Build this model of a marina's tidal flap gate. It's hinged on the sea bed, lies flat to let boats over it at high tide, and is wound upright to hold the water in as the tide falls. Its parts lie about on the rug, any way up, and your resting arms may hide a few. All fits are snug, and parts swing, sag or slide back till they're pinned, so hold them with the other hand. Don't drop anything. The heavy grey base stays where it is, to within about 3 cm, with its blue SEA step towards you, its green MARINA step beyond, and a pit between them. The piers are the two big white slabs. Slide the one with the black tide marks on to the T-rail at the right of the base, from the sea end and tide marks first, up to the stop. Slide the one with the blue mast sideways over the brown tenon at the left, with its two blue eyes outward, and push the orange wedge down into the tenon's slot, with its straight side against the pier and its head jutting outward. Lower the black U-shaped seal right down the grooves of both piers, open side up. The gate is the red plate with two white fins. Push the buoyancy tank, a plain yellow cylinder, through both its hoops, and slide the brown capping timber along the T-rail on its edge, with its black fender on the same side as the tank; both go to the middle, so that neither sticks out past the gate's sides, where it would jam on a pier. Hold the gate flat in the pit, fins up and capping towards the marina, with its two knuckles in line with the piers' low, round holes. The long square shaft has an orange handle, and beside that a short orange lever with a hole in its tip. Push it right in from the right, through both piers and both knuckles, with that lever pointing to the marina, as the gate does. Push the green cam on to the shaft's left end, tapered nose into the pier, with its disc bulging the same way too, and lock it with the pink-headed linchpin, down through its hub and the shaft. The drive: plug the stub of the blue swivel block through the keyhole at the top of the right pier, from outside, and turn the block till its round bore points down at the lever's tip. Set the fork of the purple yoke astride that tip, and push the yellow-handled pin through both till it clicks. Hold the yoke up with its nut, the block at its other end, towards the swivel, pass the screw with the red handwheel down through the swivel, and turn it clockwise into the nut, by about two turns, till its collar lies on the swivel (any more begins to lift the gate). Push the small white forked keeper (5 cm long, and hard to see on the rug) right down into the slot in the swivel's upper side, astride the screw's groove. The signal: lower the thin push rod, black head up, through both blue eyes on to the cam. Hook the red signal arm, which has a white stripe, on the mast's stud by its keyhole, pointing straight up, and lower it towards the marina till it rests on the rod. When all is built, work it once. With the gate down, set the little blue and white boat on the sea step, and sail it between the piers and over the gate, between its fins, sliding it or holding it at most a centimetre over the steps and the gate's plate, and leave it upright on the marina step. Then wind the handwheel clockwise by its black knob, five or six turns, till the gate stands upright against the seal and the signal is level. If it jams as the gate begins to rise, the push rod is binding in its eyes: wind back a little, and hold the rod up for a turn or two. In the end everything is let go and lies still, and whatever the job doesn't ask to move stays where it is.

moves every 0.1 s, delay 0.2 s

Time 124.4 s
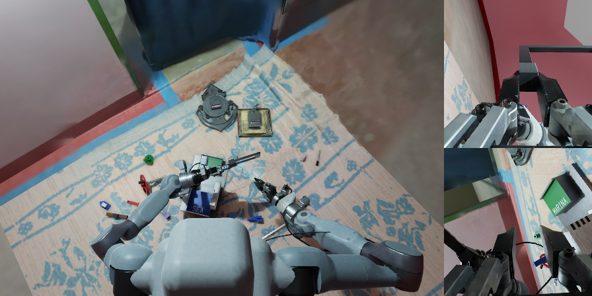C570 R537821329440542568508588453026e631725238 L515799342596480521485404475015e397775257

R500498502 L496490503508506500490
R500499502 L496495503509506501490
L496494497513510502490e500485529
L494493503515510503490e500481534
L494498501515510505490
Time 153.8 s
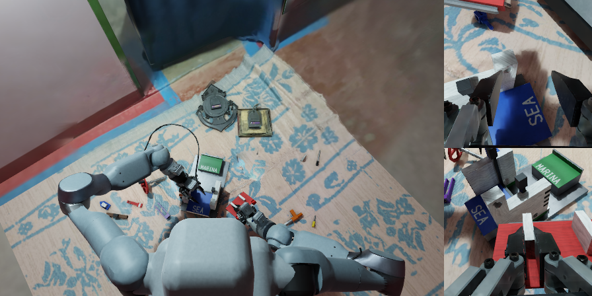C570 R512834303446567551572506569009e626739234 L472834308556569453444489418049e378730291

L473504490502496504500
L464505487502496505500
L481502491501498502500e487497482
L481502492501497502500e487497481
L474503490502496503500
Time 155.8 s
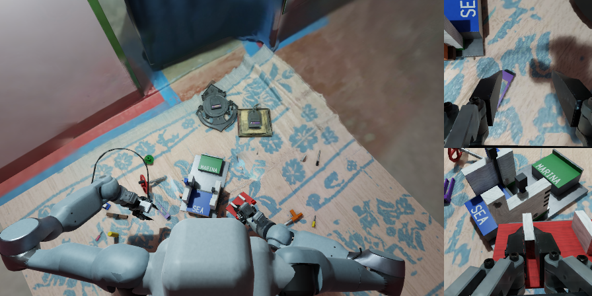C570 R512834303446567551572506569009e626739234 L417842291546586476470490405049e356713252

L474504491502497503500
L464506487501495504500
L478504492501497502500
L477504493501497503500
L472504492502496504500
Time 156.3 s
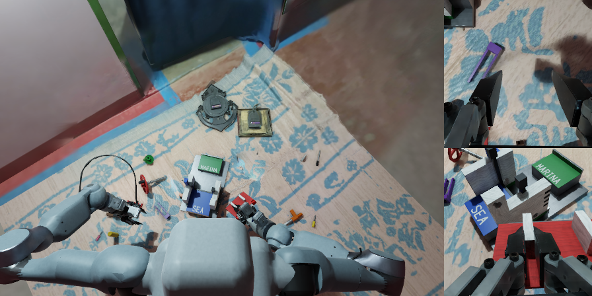C570 R512834303446567551572506569009e626739234 L404844287543589482476492403049e355708245

L463506488501495505500
L478504491500497502500
L478504493501497502500
L471505492502496504500
L462506487502495505500
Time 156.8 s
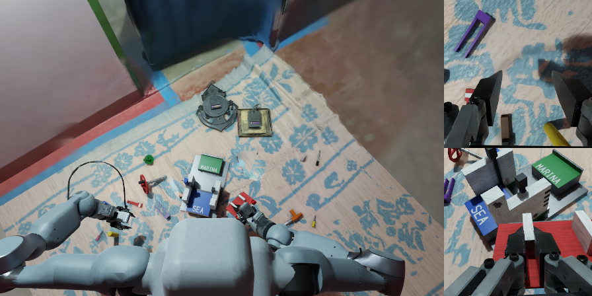C570 R512834303446567551572506569009e626739234 L391846284539591487482494402049e354704240

L477503492501497503500
L476503492501497503500
L471505492502496503500
L462506487501495505500
L476504491500497503500
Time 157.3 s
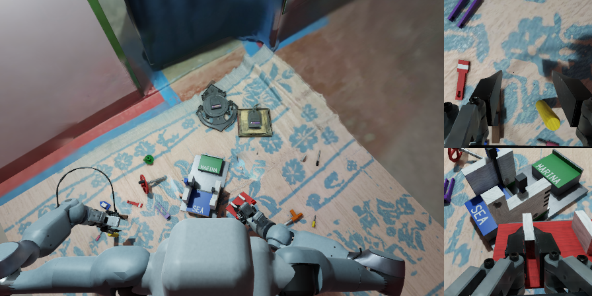C570 R512834303446567551572506569009e626739234 L376849279534594493490496401049e354701236

L481503493501497502500
L480503494502497503500
L477503491501497503500
L482503493500497502500
L485502494
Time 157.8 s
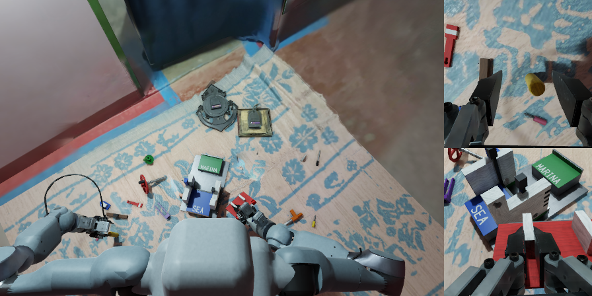C570 R512834303446567551572506569009e626739234 L366850276530595496494498400049e354700234

L490501496500499501500
L491501497501498502500
L492502497
L492501496
L493501497500499501500
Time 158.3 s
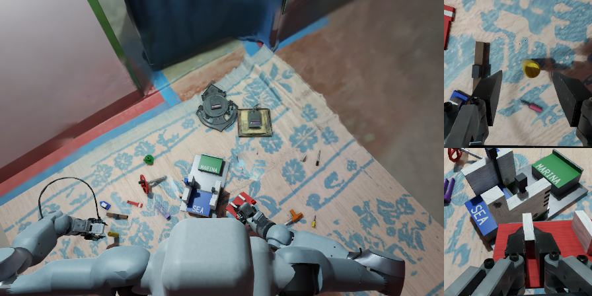C570 R512834303446567551572506569009e626739234 L360851275528596498497498400049e354699234

L492502497
L494501497
L496500498
hold
hold
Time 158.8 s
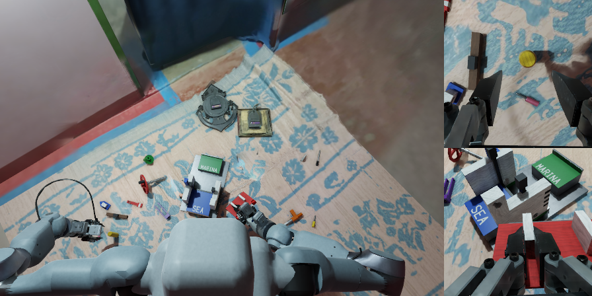C570 R512834303446567551572506569009e626739234 L358851274527596498498498400049e354699234

hold
L501506499500500501487
L502511498500500501487
L505517498500500500491
L503519498
L502515497
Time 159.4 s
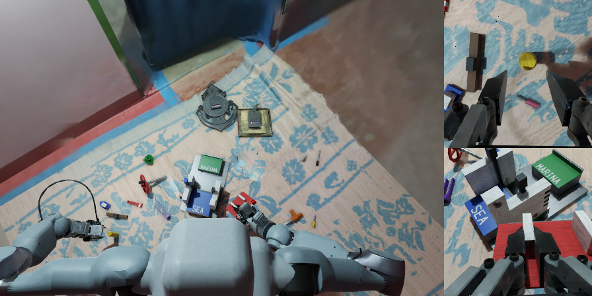C570 R512834303446567551572506569009e626739234 L359855274526596499498499400037e354701236

L500512498499500501500
L501511499
L502508500
L501506499
L500507500
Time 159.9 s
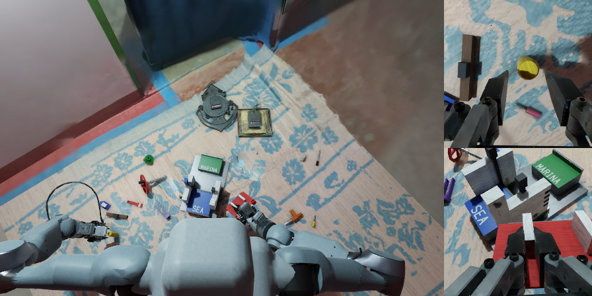C570 R512834303446567551572506569009e626739234 L361861273526597498497498400037e354705240

L502508500
L500505499
L500504499
L500505500
L501504500
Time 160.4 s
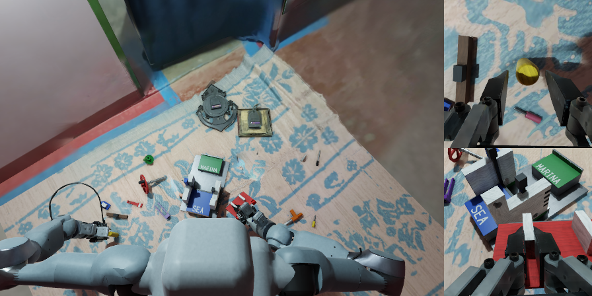C570 R512834303446567551572506569009e626739234 L361864273526597498497498400037e354707242

hold
L499501500500500500463
L500501501500500500463
L500500500500500500475
L501500500500500500477
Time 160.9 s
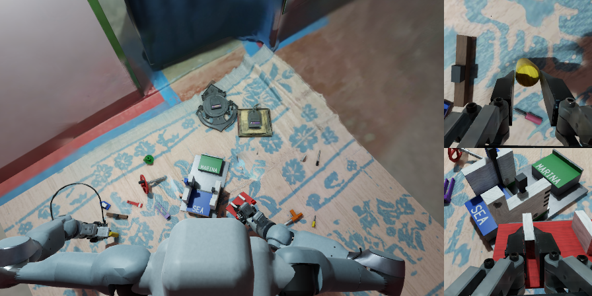C570 R512834303446567551572506569009e626739234 L361865273526597498497498400023e354707243

L501500500500500500477
L500500500500500500477
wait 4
R497493503500501502492 L501495500
R495486506500503504492 L501490500
R488476516501508506492 L507481504499499498490
R483471524501511506492 L514475508499498495490
R477474526501512505492 L522477514500496492490
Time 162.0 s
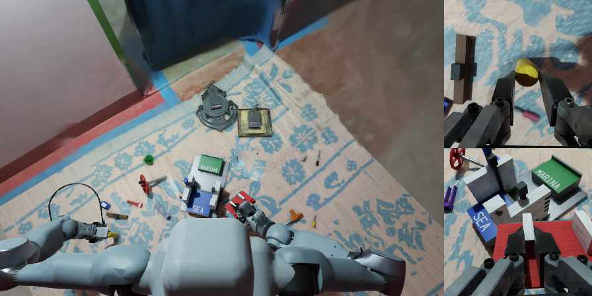C570 R509828308447563556577510563009e623743233 L362860273527596496499496400023e354705241

R478480527501513503492 L525482514499495490490
R478484526501512502492 L527485513499495490490
R478484527501512502492 L525486514498495490490
R479484528501513502492e462544497 L528486514498495489490
R479484527501512502492e458543499 L527486516499495489490
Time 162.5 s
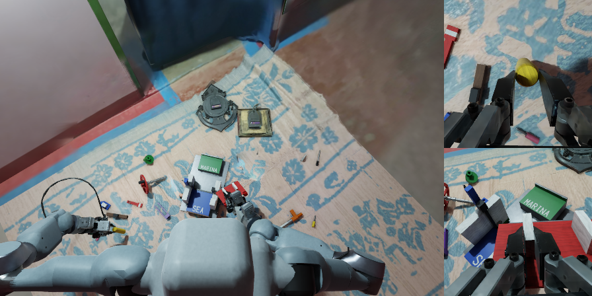C570 R498819321458561568589513543009e611760233 L375851279545589497508493401023e354704239

R482482523501511501492 L527485514498494489490
R485480521500510501492 L528485515498494488490
R486480519500508501492 L525487515498495489490
R491482513501505501492 L524487514498495490490
R495486507501503501492e492506513 L527485515498494489490
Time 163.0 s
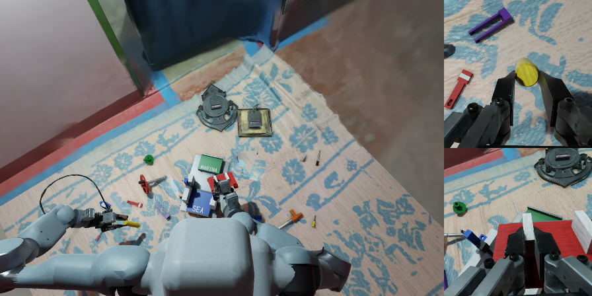C570 R490810332470559575595514527009e595775234 L390844286563578500517487402023e354706242

R497489504e497502515 L526486513498495490490
R496492502 L526487513498495489490
R498497500 L528485514498495488490
L526488511498495490490
Re504497512 L526487511498495490490
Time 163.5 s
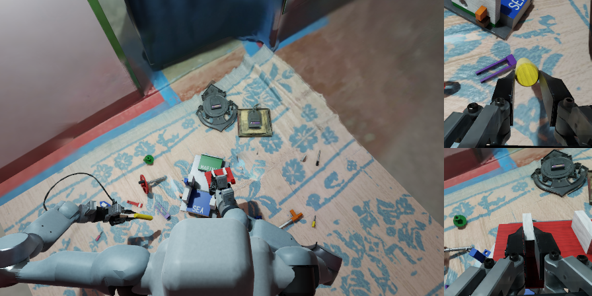C570 R489806334471559576596515525009e592777239 L404836293577564505524479405023e355709245

Re505497515 L529485512498495488490
L528486511498495489490
R498500499 L526487510497495489490e501512501
L529485511497495488490e502513501
Re503498510 L528487512498495489490
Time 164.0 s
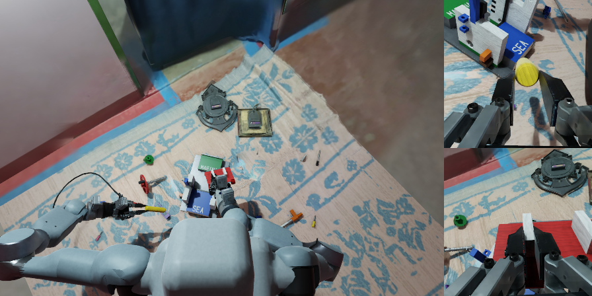C570 R489806334471559576596514525009e593776242 L416830299587549511528471409023e355713248

Re503497511 L527487511498495489490
L530485512498494488490
L528486510498495489490
L529485510498496489490
L530483512498495488490
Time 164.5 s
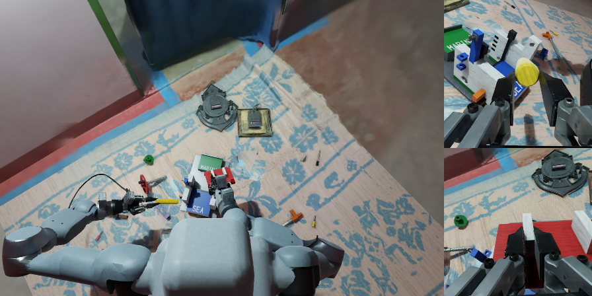C570 R489806334471559576596515525009e594776244 L430823306593531520532461413023e356719250

Re502498508 L529484511498495488490
Re503497509 L529485510498495488490e504517499
L530484512498494488490e504519498
L528485511498495488490
L527486510498495489490
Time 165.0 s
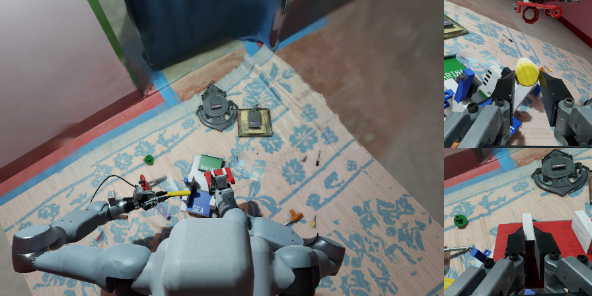C570 R489806334471559576596514525009e595775246 L446815314595510530531451419023e358726252

L526486510498496490490
L523488509498496491490
L517490507499497494490
Re502498507 L514494504499498496490e503511494
Re502498508 L513494505500499496490e503512493
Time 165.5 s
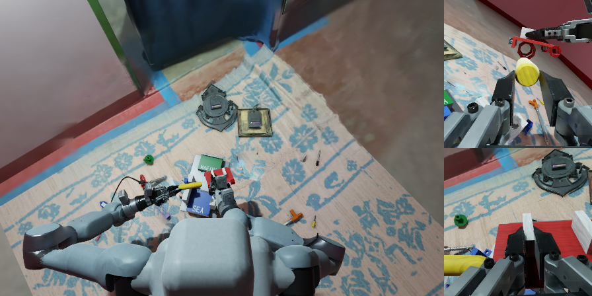C570 R489806334471559576596514525009e595775246 L456810318593499537530444423023e360732253

L512495504500499496490
L509496504
L507497503500499498490
L508496503500499497490
L508497502
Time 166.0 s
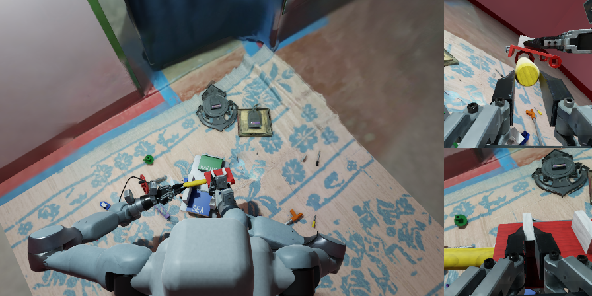C570 R489806334471559576596514525009e596774248 L460809320592494539529442424023e362736252

L508498502
L506498502e501505493
L504497501e500504493
L500498501
hold
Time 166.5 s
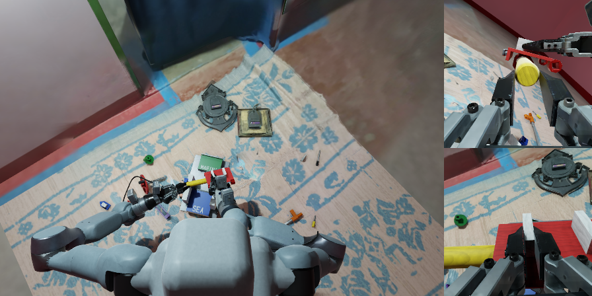C570 R489806334471559576596514525009e596774248 L463808321592493539528442424023e363738251

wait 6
L502500499499499500490
L502501499498498499490
L502501499
L502502500
L503501501
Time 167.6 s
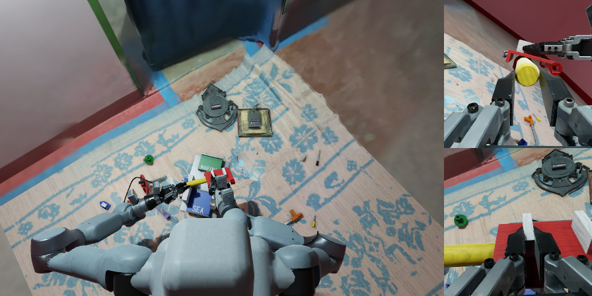C570 R489806334471559576596514525009e596774248 L464808321591492541529440425024e363739250

L504501501
L505501501e501505494
L505501501e502506494
L506501502
L508501502
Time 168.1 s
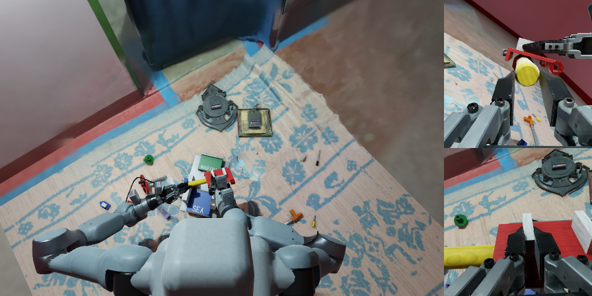C570 R489806334471559576596514525009e596774248 L466808322591492541529440425024e363740250

L510501502
L511501503
L511500503
L510500503e503508496
L510501503e504509495
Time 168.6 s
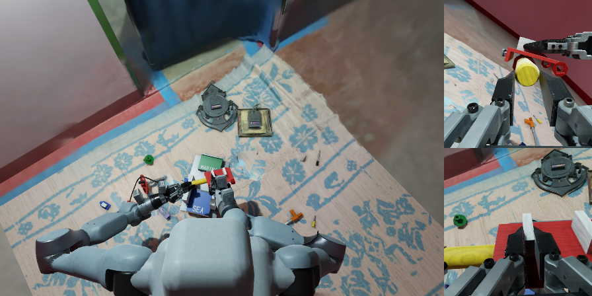C570 R489806334472559576596514525009e596774248 L470809323591493541529440425024e365743250

L508500502
L508500502
L510501502
L511501503
L510500503
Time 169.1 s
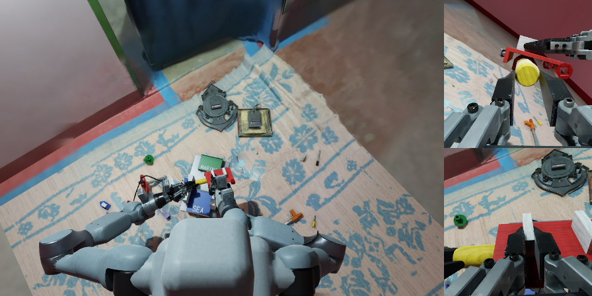C570 R489806334471559576596514525009e596774248 L475810324591493541529440425024e366746249

L510501502
L511501502e504508497
L510501502e504508496
L507500502
L506500501
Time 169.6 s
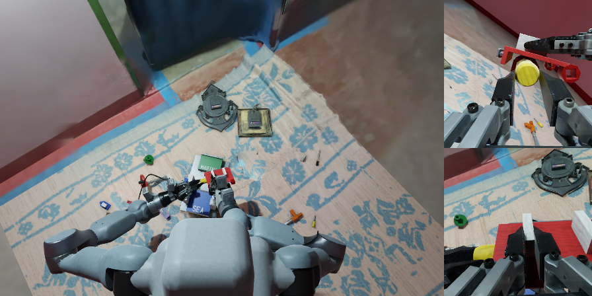C570 R489806334471559576596514525009e596774248 L479811325591493541529440425024e368749250

L506500501
L505500501
L507500502
L509500502
L509500502
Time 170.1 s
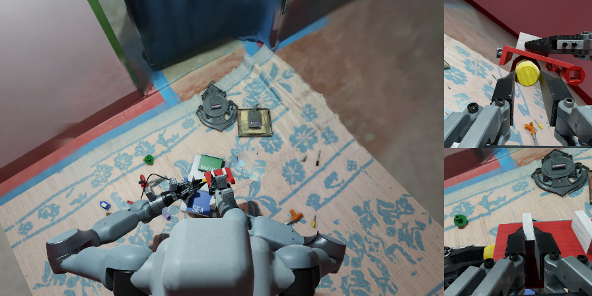C570 R489806334472559576596514525009e596774248 L482811326591493541529440425024e369751249

L509501502
R498500499 L510501502e505508497
R496500498 L511500501e505508496
R494499497 L509499501
R493498496 L508499500
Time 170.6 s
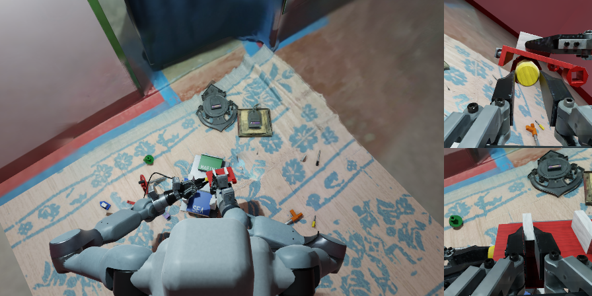C570 R491807335474559576596512524009e596774248 L484812327591493541530440425024e371753250

R492498495 L506499499
R491498495 L506498499
R491498495 L505498498
R491498495 L505498498
R491498495 L505498499
R491498495 L505498499
R491498495 L505498498
R491498495 L503499499
R491498495 L500500500499501499490
R491498495 L502500500
R496498498 L503499500
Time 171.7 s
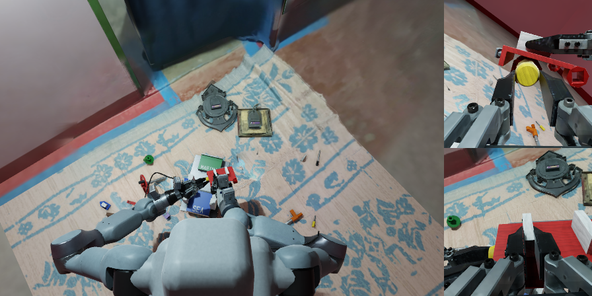C570 R490806334472559576596513525009e596774248 L485812327591493541529439426024e371754249

R497499499 L504499500
R497499499 L505499500500501499490
R498499499 L505500501
L504501502501500500490
L506501502
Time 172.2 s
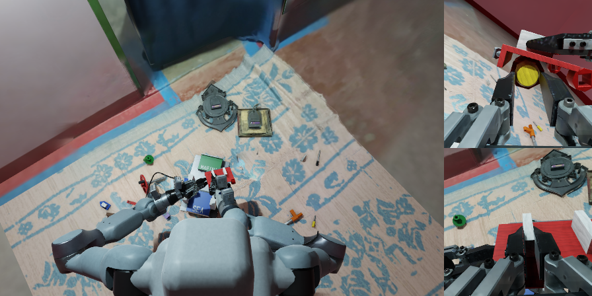C570 R489806334472559576596514525009e596774248 L486812328591492540528439426024e372755250

L507501503
L507502503
L505501503
R497500499 L503501502
R497499498 L502501502
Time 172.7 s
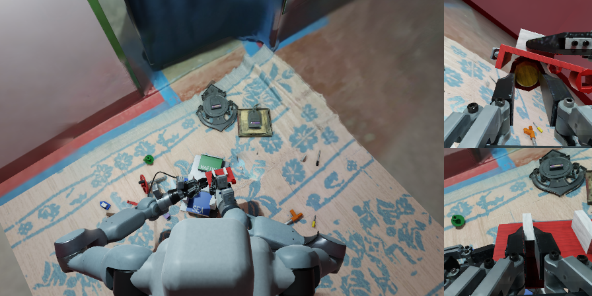C570 R490806334473559576596513524009e596774248 L488812328591492540528440425023e373756250

R497499498 L502501502
R497499499 L502501502
R496499499 L502501502
R496499499 L502500502
R496499498 L502500501
R496499498 L501501501
R496499498 L500500501
R496499498 L498500500
R496499499 L496500500
R497499499 L495500499
L494500499
L495500500
L495500501
